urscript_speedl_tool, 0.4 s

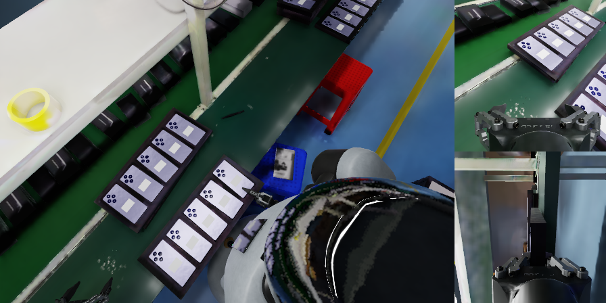R 69 958 236, -87 -3 48, -2 100 2, 21. L -394 824 -70, 3 74 67, 98 -14 11, 102. Camera 971, 0 92 39, 100 0 0

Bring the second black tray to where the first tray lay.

speedl(in_tool([-0.024, 0.023, 0.003, -0.14, 0.02, 0.00]), a=5) # right
rq_move(228) # right
speedl(in_tool([0.000, 0.000, 0.000, 0.00, 0.00, 0.00]), a=5) # left
rq_move(0) # left
